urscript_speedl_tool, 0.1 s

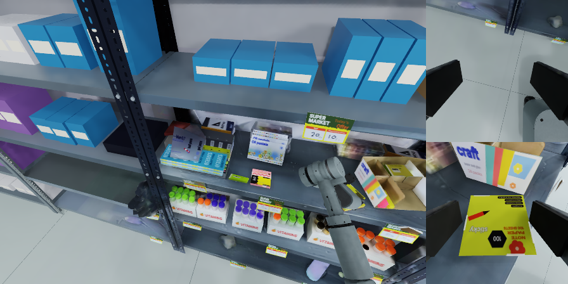R 465 618 420, 74 61 26, 34 0 -94, 88. L -398 957 170, 1 90 43, 100 1 -4, 88. Base. Camera 679, -2 67 75, 100 2 0

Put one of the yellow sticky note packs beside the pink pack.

speedl(in_tool([0.000, 0.000, 0.000, 0.00, 0.00, -0.06]), a=5) # right
rq_move(15) # right
speedl(in_tool([0.000, 0.000, 0.000, 0.00, 0.00, 0.00]), a=5) # left
rq_move(1) # left
set_base([0.000, 0.000, 0.00])
